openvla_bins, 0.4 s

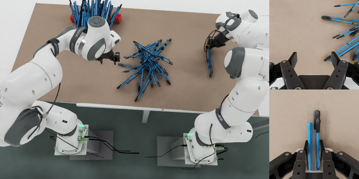R 516 -295 1283, -34 28 90, 94 20 29, 24. L -150 -153 1060, 0 36 93, 100 7 -3, 74. Camera 1097, 0 -38 -93

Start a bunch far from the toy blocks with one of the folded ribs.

128 125 120 129 128 128 102 160 135 134 132 143 138 156
